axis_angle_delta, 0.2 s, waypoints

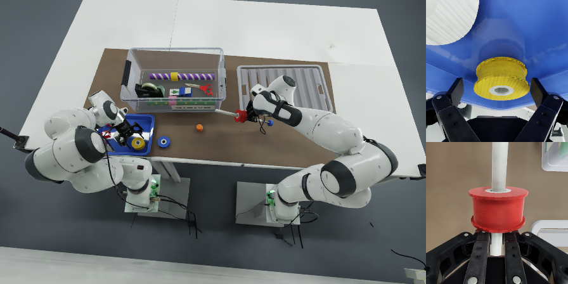R 364 -152 134, -3 39 -92, 99 12 1, 17. L 207 453 23, -36 -40 -84, 75 -66 -1, 87. Camera -240 -4 1171, 39 2 -92, 7 -100 1

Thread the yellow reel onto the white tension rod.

right position: 0.0 0.0 0.0; rotation: 0.89 -0.28 0.36 0.3; gripper: 0.0
left position: 0.1 -0.7 -0.6; rotation: -0.72 0.17 0.67 0.7; gripper: 8.8
